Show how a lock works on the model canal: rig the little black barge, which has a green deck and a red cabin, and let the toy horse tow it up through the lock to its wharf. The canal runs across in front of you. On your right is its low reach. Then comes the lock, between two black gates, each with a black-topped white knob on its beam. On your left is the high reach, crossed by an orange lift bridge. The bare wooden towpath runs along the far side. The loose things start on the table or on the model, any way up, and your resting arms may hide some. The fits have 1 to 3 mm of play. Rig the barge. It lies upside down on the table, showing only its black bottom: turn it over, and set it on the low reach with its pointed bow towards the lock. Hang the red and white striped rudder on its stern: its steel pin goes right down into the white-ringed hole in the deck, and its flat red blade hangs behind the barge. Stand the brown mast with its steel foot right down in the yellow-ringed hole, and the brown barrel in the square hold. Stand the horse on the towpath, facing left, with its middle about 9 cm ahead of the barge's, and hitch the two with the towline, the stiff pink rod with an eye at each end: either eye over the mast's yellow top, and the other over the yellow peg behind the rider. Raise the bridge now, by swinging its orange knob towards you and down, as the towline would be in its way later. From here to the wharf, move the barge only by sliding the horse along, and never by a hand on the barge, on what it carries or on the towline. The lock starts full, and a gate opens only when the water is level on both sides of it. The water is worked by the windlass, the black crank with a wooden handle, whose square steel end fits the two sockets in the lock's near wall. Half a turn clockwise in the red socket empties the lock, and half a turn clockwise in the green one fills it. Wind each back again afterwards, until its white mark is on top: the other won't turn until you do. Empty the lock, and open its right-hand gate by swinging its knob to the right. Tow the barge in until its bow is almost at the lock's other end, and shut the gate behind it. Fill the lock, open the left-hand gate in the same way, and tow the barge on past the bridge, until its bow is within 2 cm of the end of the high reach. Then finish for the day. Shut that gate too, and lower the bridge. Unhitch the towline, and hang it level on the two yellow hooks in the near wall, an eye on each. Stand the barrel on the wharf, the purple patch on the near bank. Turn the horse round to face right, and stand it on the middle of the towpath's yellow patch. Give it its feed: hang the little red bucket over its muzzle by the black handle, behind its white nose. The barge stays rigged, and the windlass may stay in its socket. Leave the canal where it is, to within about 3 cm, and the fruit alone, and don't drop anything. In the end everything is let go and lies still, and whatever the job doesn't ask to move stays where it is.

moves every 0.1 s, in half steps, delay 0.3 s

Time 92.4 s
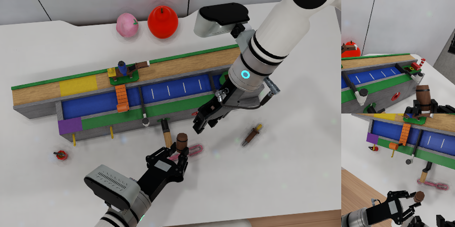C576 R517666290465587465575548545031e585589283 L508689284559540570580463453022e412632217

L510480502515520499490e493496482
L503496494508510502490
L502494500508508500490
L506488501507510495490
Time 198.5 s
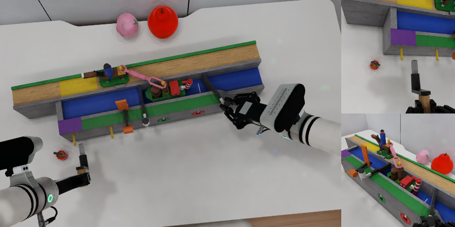C576 R531700312436564542555500583015e621635238 L452698268522594524594473521016e399585225

R483494495
R483496495
R488496498
R494494499
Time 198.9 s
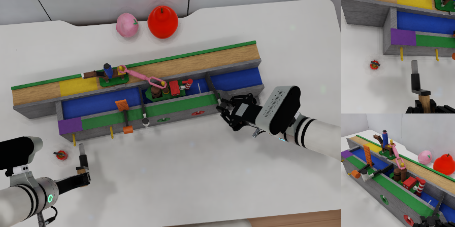C576 R529700310436564542555500584015e620636238 L452698268522594524594473521016e399585225

R496494499
R496496499
R496494499
R496494499
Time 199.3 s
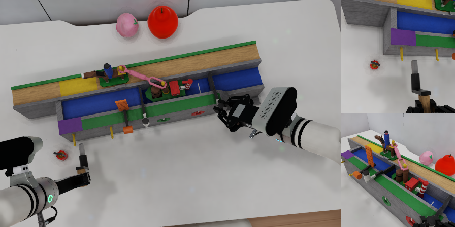C576 R528700310436564542555500584015e619637238 L452698268522594524594473521016e399585225

R496496499
R496496499
R498496500
R498496500500500500513
R498498500500500500513
R500500502500500500509
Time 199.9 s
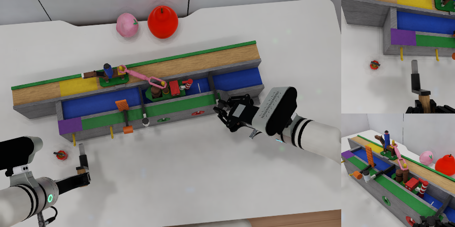C576 R528700310436564542555500584015e619637238 L452698268522594524594473521016e399585225

R503502505
R504502503
hold
hold
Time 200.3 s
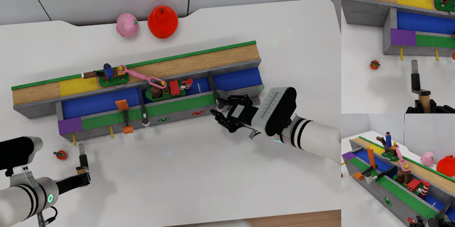C576 R527699310436564542555500584028e619637238 L452698268522594524594473521016e399585225

R509492496 L527512499
R516486491 L555524498
R519482487 L577530492
R512490492 L550520493
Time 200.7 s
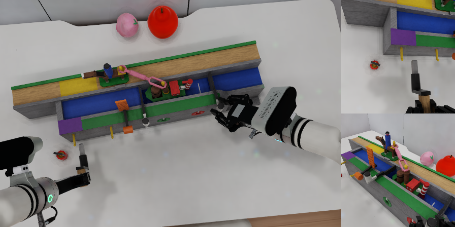C576 R528699310436564542555500584028e620637238 L453699268520595525594474522016e399588226

R516490491498502500500 L551514498
R523486488496504497500 L560518504
R529484487 L581518503
R538488485495504495500 L582516510
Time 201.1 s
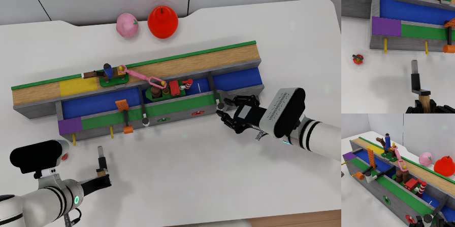C576 R531696308436564542555500583028e622634236 L463704267520595524594474522016e402601232

R550492485491508492500 L578516517
R551490488492508490500 L578514519
R560494487488510489500 L574514527
R568496485486514487500 L571514534
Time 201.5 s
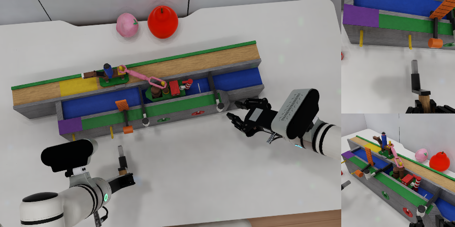C576 R539693305440568542559502581028e626630233 L477708269521595524594474522016e410613240

R572498485485514485500 L567514535
R570496485485512485500e524452505 L564514539
R570496487487514485500 L561514544
R572496487487514483500 L560514548
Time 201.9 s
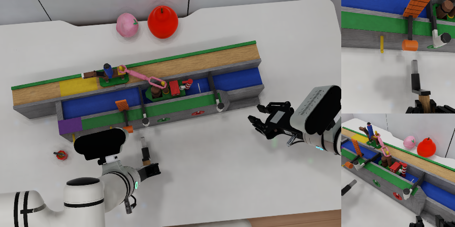C576 R552693303450577540566505575028e631623232 L490711276521595525594473521016e421620249

R543498490492508490500 L542508526
R544496492492510490500 L519500506
R558496487488514488500 L505500497
R567496489489514486500
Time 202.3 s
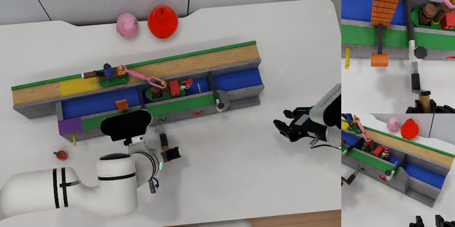C576 R564692301460584537573505568028e634616232 L499714284521595525594473521016e430622254

R540496493494508491500
R534498494495508493500
R534498492493508493500
R534498492493508493500
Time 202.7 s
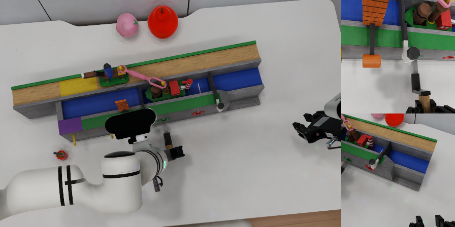C576 R575691299471590534580503560028e636610232 L501714284522594524594473521016e432622255

R527498495495506493500
R521498496497504495500
R517498497498504498500
R517500497498504498500
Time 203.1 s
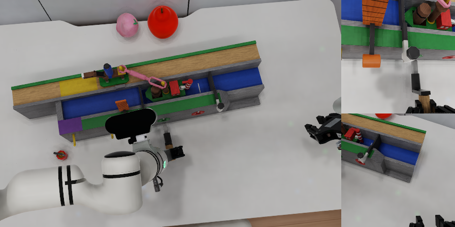C576 R581691297477592531583501556028e637608232 L501714284522594524594473521016e432622255

R517502495497504495500
R517500495497506495500e501486506
R515500499
R507500497
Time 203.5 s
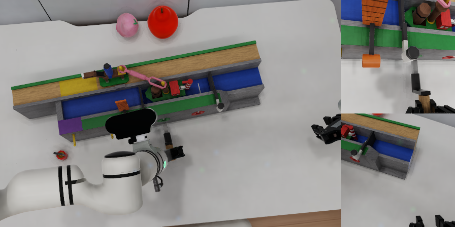C576 R584691297480593531584501554028e637606232 L501714284522594524594473521016e432622255

hold
hold
hold
hold
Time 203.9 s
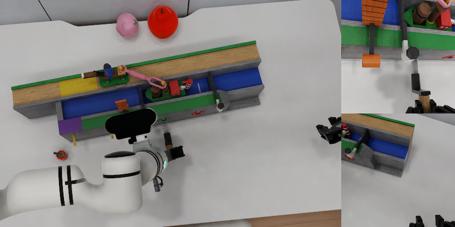C576 R586691297482593531585499552028e637604232 L501714284522594524594473521016e432622255

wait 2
L499500504499500504490
L498500510498502508490
L500498510499502506490
L501496506
L499500504
L497500506
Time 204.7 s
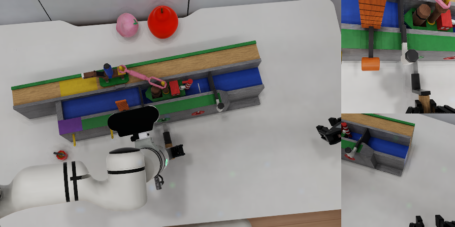C576 R586691296482594530585500552028e637604232 L500714286519595524595476520016e434621257

L498498510
L498498512
L495500513
L500500500
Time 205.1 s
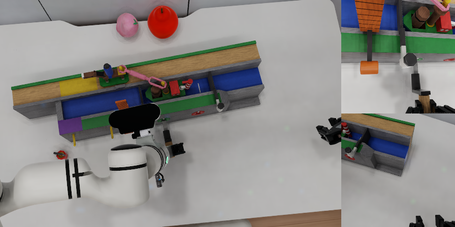C576 R586691296482594530585500552028e637604232 L500714286519595523595477520016e434621257

L500500500500500500490
hold
hold
hold
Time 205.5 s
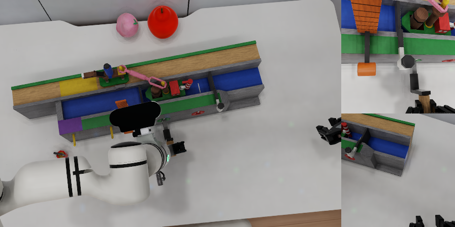C576 R586691296482594530585500552028e637604232 L501714287519595523595476520016e434621257

hold
L501500496
L502500490
L500500490
L499502494
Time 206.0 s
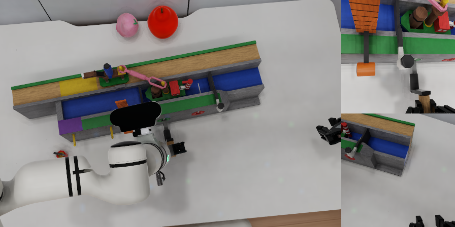C576 R586691296482594530585500552028e637604232 L501714286519595523595476520016e434621257

hold
hold
hold
L496500497501500494490
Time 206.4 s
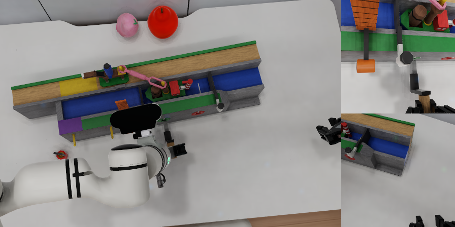C576 R586691296482594530585500552028e637604232 L501714285520595523595476520016e433621256

L492500498503498486490
L490500500502498490490
L491502504
L501500504
L499500504
L500498508
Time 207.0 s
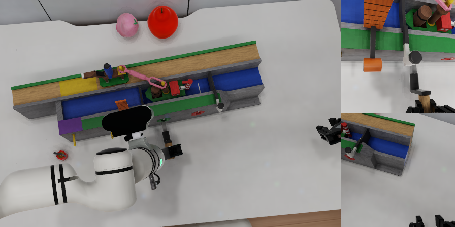C576 R586691296482594530585500552028e637604232 L500714285525594524593470520016e429621254

L500498512
L499498514
L495498517
L500500500500500500490
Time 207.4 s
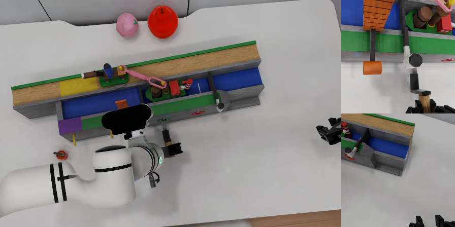C576 R586691296482594530585500552028e637604232 L500714286525594524593470520016e429621254

L500500500
hold
hold
hold
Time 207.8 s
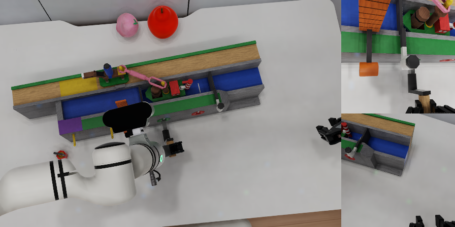C576 R586691296482594530585500552028e637604232 L501714287526594523593469520016e430621255

L501500496
L502500490
L502500488
L503500493
L503500496
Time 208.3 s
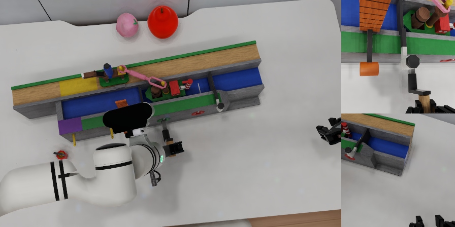C576 R586691296482594530585500552028e637604232 L501713286525594524593470520016e430621254

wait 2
L498498498502500488490
L496496497506500479490
L487500502503498486490
L489500504
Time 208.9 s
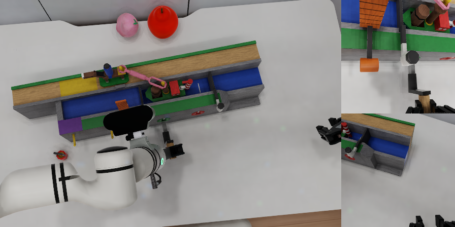C576 R586691296482594530585500552028e637604232 L502713285529593524592466519016e428621253

L497498507
L498498508
L500498510
L500498512
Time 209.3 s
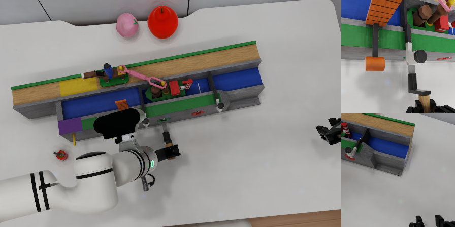C576 R586691296482594530585500552028e637604232 L500713285534590525590461519016e423622249

L497498514
L497498516
L497498516
L495500517
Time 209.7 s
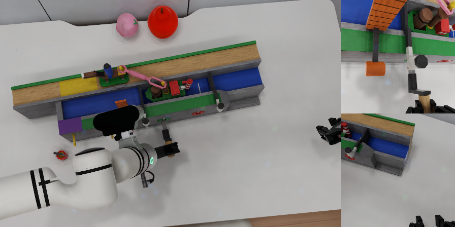C576 R586691296482594530585500552028e637604232 L500713287535590525590460519016e423621250

L497498516
L495498515
L497498516
L497498516
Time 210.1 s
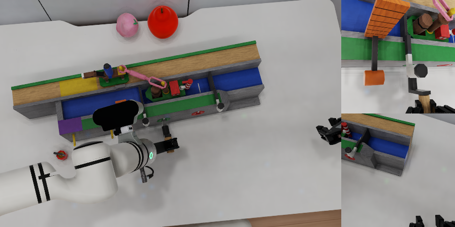C576 R586691296482594530585500552028e637604232 L500713290535590525590460519016e424620251

L498498510
L499498506
hold
hold
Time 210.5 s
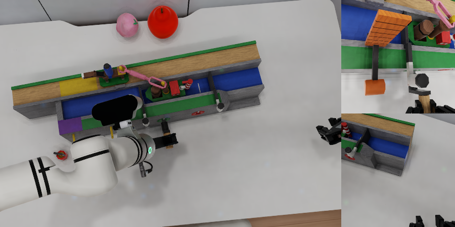C576 R586691296482594530585500552028e637604232 L499713292534590525590460519016e424619252

L511502504502498502490
L524504505501498504490
L532510502499502506490
L532514502
L526520501499500504490
